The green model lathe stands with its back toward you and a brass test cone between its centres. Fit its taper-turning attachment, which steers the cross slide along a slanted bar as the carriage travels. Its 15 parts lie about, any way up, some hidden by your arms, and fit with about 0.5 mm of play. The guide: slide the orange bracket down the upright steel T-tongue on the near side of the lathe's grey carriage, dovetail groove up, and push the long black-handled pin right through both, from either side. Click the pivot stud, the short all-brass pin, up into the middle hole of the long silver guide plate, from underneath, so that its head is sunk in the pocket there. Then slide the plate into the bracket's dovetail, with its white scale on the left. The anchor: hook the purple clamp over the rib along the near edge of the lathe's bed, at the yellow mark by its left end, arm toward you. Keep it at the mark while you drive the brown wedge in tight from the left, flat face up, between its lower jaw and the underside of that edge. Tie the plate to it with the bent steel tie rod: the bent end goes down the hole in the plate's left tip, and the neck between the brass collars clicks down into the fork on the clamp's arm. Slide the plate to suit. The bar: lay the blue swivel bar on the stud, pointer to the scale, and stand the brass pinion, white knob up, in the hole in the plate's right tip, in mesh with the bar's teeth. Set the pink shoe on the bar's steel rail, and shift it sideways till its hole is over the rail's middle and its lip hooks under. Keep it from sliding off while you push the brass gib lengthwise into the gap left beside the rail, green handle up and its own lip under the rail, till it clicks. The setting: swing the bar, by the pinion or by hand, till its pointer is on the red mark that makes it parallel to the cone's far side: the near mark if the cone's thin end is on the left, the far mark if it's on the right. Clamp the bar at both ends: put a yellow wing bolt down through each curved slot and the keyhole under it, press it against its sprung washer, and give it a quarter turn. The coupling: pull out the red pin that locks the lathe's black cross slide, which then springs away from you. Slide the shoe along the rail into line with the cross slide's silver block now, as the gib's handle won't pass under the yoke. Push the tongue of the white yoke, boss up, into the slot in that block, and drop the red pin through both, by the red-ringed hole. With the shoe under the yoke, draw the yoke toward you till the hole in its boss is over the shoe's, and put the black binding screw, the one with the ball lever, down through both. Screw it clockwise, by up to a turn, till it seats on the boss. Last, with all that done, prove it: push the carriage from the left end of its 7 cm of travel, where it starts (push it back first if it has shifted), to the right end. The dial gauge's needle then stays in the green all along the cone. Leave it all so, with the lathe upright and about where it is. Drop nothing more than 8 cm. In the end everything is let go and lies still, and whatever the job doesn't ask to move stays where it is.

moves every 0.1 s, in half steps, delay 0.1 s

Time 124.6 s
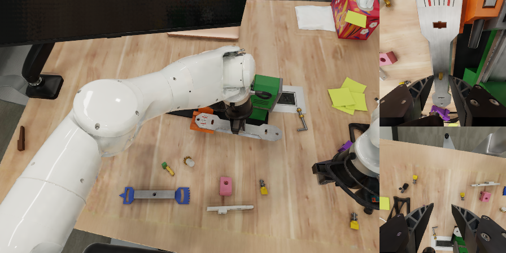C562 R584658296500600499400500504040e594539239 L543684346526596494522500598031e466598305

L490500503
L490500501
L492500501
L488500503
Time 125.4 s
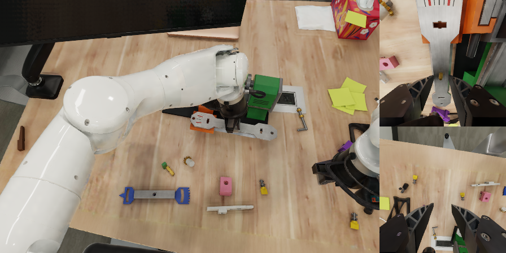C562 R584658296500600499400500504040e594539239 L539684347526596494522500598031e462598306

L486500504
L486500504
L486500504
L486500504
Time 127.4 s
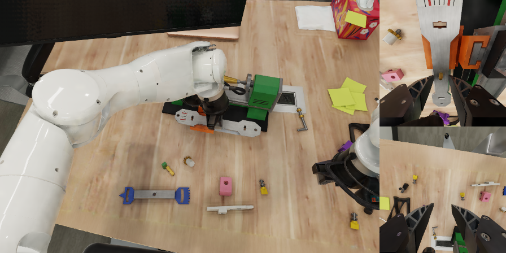C562 R584658296500600499400500504040e594539239 L527684349527596494522500597031e451596308

L484502504
L484502504
L490502503
L494502503
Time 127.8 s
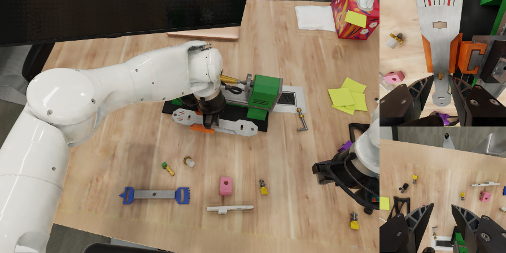C562 R584658296500600499400500504040e594539239 L524684350527596494522500597031e449595308

L496502502
L496502502
L496502502
L496502502
hold
hold
L500500500
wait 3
L502500500500500500514
L502498498500500498508
L500490498500500498506
L500482496
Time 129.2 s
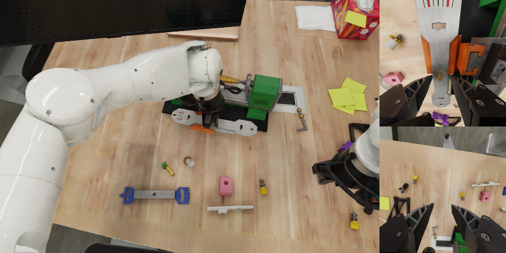C562 R584658296500600499400500504040e594539239 L524684350526596495522499598039e448595308

L496464499
L492452501
L494456503
L496466500
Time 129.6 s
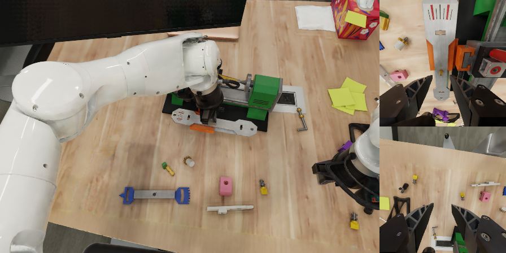C562 R584658296500600499400500504040e594539239 L522677351527596495522500598039e446592309

L500482496
L504492498
L503498496
L503498496
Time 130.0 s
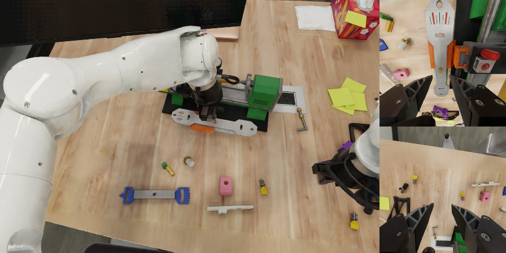C562 R584658296500600499400500504040e594539239 L521674351527596495522499598039e444590309

L503498496
L503498496
L503500496
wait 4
L498490500
L494482501
L468482500500494502500
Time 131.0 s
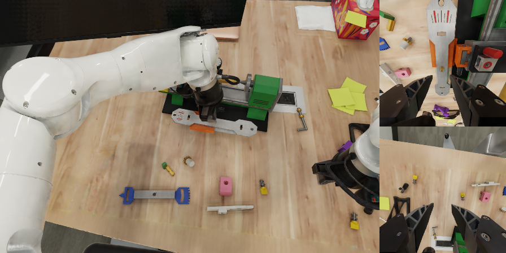C562 R584658296500600499400500504040e594539239 L521673350527596494522500597039e443589309

L443488497498486502500
L411500497498478502500
L391508495496472502500
L380512493497464504500
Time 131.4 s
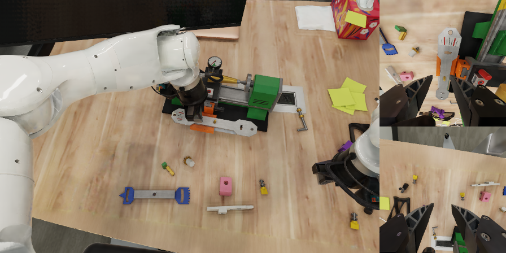C562 R584658296500600499400500504040e594539239 L508672350526596496510502599039e430588307

L382512490497462504500
L383512486495460505500
L384512490495458505500
L386514490495456505500
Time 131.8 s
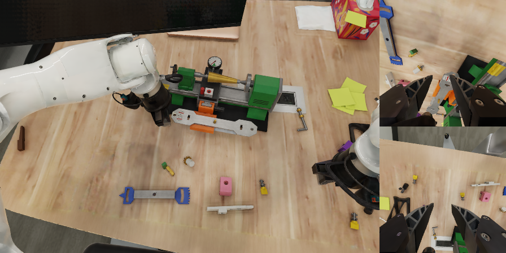C562 R584658296500600499400500504040e594539239 L483674348524597500481504598039e410589299

L384514490495452505500e429498448
L386514490495450505500e435496446
L380512493495450507500
L384514492495450505500
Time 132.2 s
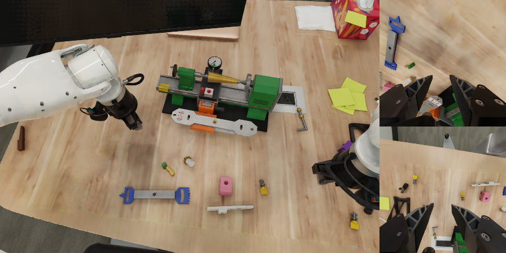C562 R584658296500600499400500504040e594539239 L460677347520598504448507585039e396589289

L382514492495450507500
L380512493493450507500
L380510493493448507500
L376510495495448509495
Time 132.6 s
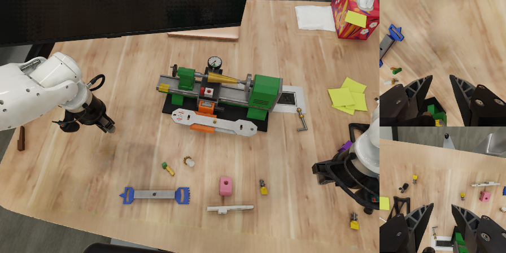C562 R584658296500600499400500504040e594539239 L437680345515599505421509560039e387586279

L378512495495450509495
L378512493495450507500
L378512493495450507500
L376512491495452507500
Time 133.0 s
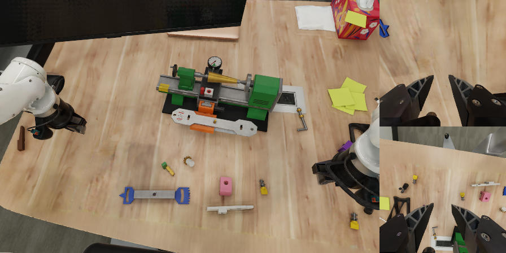C562 R584658296500600499400500504040e594539239 L413683343508599506404506527034e383585272

L376512491495456505500
L374512491495458505500
L374512491497458506500
L378512491497464506500
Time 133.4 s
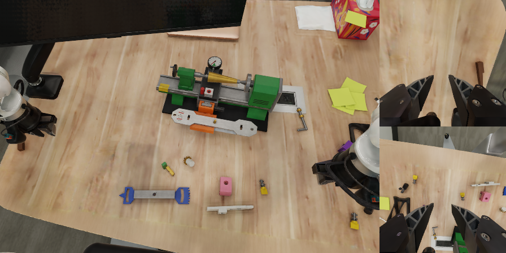C562 R584658296500600499400500504040e594539239 L388685341504600504400504496034e381585268

L382514488497468504500
L402512490497476504500
L420510492497482504500
L447506494496488502500
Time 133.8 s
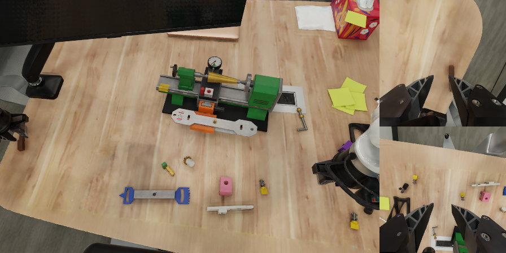C562 R584658296500600499400500504040e594539239 L368687340501600503403502475034e381586269

L463504494496492502500
L482500498
L492498499
hold
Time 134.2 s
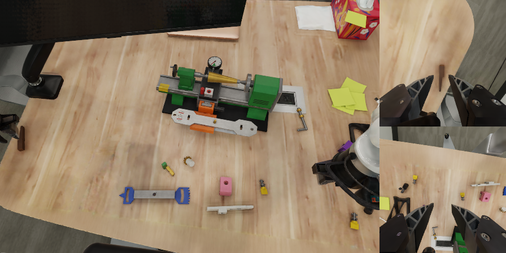C562 R584658296500600499400500504040e594539239 L361688339500600501404500471034e382586271

hold
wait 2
L500508500
L502518500
L501534496500500502500
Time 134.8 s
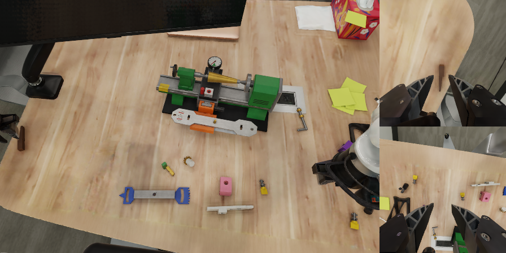C562 R584658296500600499400500504040e594539239 L361689339500600502404500471034e382586272

L501540496
L501528494
L500522496
L498524498e510498519
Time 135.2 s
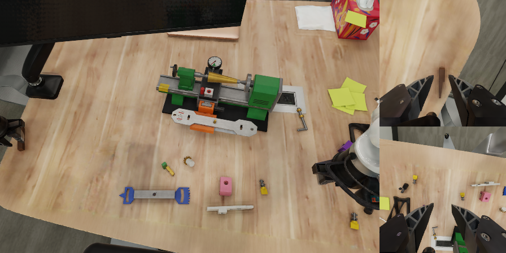C562 R584658296500600499400500504040e594539239 L362695339499600502404500471034e384588274

L498524498e513496521
L494514497
L498512500
L500516500
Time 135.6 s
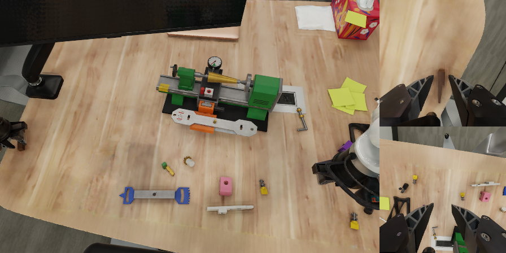C562 R584658296500600499400500504040e594539239 L362699339499600502404500471034e386588277

L500516500
L498510498
L500508498
L500508500e507494511
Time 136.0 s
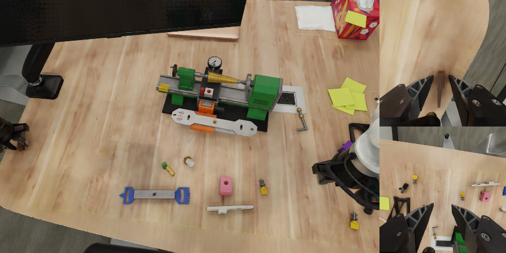C562 R584658296500600499400500504040e594539239 L362701339499600502404500471034e387589278

L500506502502500500466e507492511
L496500500500502502466
L498498500500500502480
L502500502500500500486
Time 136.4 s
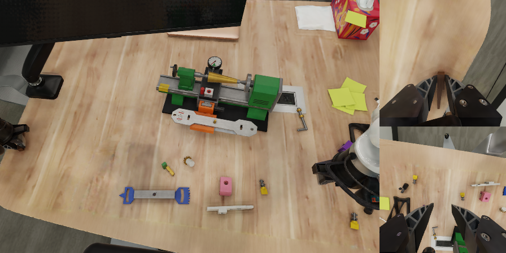C562 R584658296500600499400500504040e594539239 L361702339499600502404499471015e387589280

L502500500500500500486
L498500500500500500486
hold
hold
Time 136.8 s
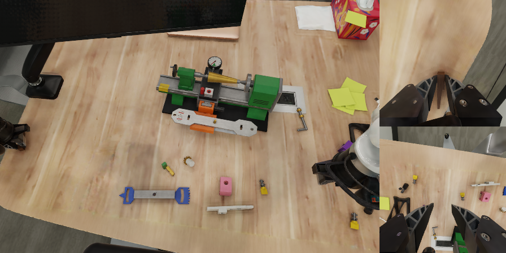C562 R584658296500600499400500504040e594539239 L362702339499600502404500471015e387589280

hold
hold
R491500505500500502500 L502488500
R479502509500500504500 L500476498
R454508516501500512500 L512458501502504500490
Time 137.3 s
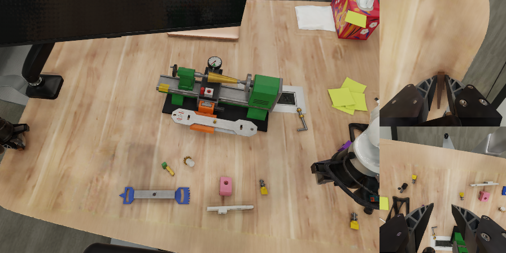C562 R582658296499600499400499504040e594539240 L362700339499600502404499471015e387588279

R434512522502500518500 L526446501502508500490
R411518529501502528500e497512541 L573456503505524495490
R397520533502502534500e500522548 L605472503507540493490
R397522533501502538500 L623482499509550489490
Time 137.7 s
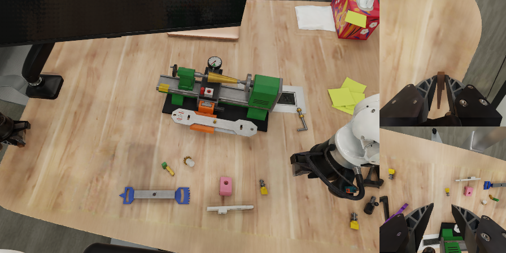C562 R567660302483599502402483504040e595542245 L370692338499600503401499483015e383582272

R393524531501502542500 L619482500509554489490
R395526531502504546495 L612484496509556491490e497482490
R395526529500504548495 L606486497509556491490e502478500
R397526531500504550495 L600486494507558491490
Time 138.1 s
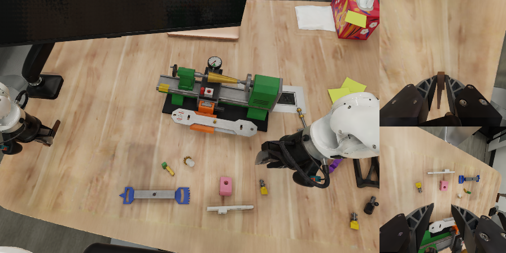C562 R544662310454589505411454504037e597551254 L393690337507599508403505523015e381580268

R397528529500504550500 L598486496507558491490
R398530527500504548500 L594486495509558493490
R398532525500504546500 L594488493509560493490
R396534525497502545500e483596560 L594488491507560491490
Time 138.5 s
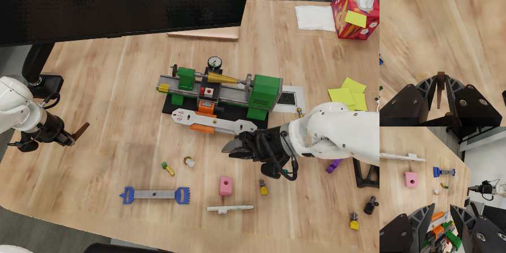C562 R522664319425566510434425503033e598566265 L412687336516598509422507562015e383576271

R394536523497500543500e473600560 L592488493505558493490
R398536523498502536500 L592490491507558493490
R399536518498500531500 L596490490507560493490e524492533
R411528517499500524500 L599490488505558493490
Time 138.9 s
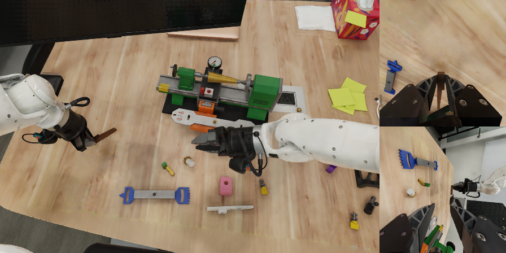C562 R501668326410541512459409503033e593583276 L431685335524597506455506589015e388572278

R425526513498500518500 L607488489507558493490
R450518506497500510500 L605488489507554493490
R468512502499498506500 L605488487505548493490
R486504502e496518500 L587490489503538496490
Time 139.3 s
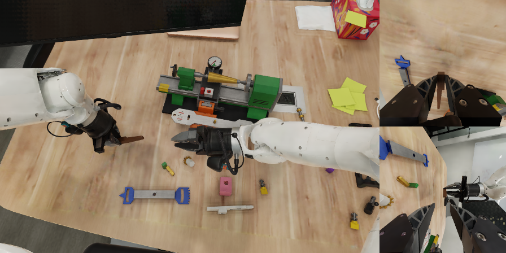C562 R489671329406531512470405503033e585593282 L452682334530596501494501600015e396570286

R494502501e504510498 L573492491502528498490
L548496494502518498490e518508518
R504504501 L532496496500510498490e507510509
R504502501 L514498498
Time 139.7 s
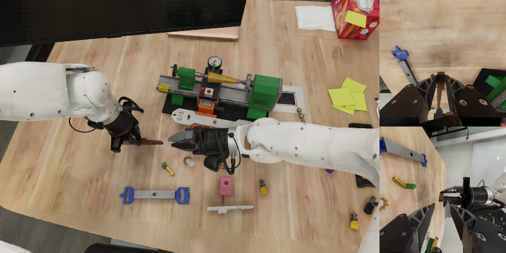C562 R487672329405529511471404503033e585595283 L465681332531595497512500599015e402569292

R504502501 L504498501
hold
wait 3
R492502501
R484506502
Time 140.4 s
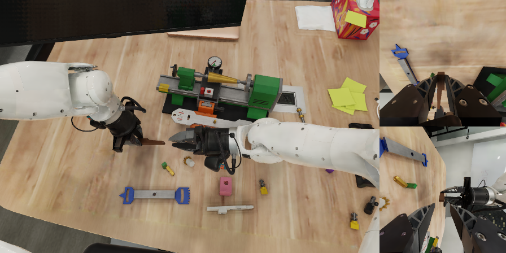C562 R487672330405530511470405503033e584595283 L466680332531595496513500599015e402570292

R468510502500502500500
R462514501
R469510498
R476508499
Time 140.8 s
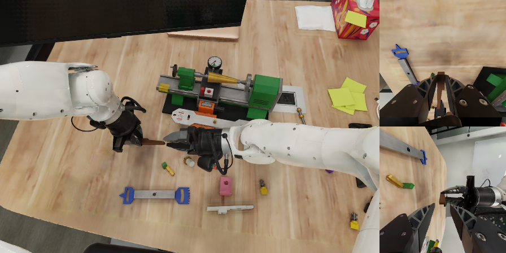C562 R483674330405530512470405503033e582597284 L466680332531595496513500599015e402570292

R476506501
R476506501
R480506500
R482504500
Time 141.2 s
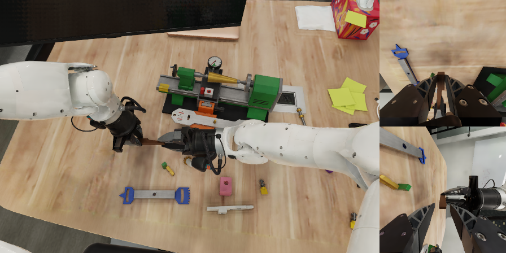C562 R479675331405530512470405503033e579598286 L466680332531595496513500599015e402570292

R482504500
R482504500
R486504500
R488502499
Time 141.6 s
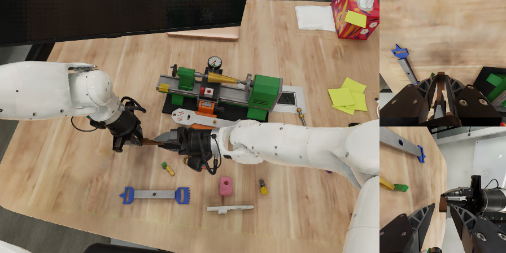C562 R476676331405530512470405503033e578599286 L466680332531595496513500599015e402570292

R492500499500502500467
R494500499500502500467
R496498497500500500482
R498500498500500500486
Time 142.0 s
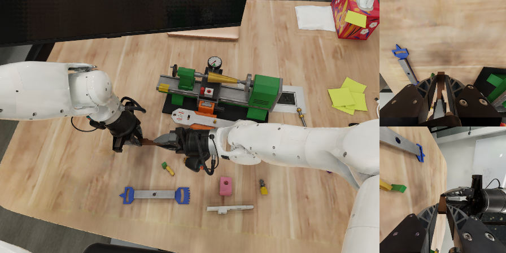C562 R475676331406530513470405503015e577600287 L466681332531595496512500599015e402570292

R498500498500500500487
R498500498500500500487
hold
hold
hold
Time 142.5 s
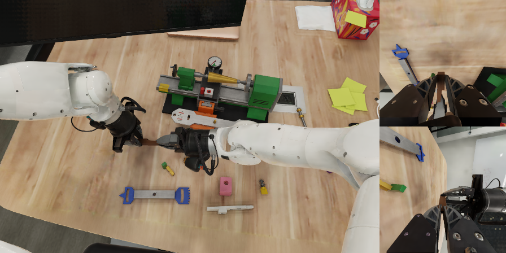C562 R475676331406530514470405503000e577600287 L466680332531595496512501599015e402570292

hold
R498500498498498500514
R498500498500498500509
R498500498500500500506
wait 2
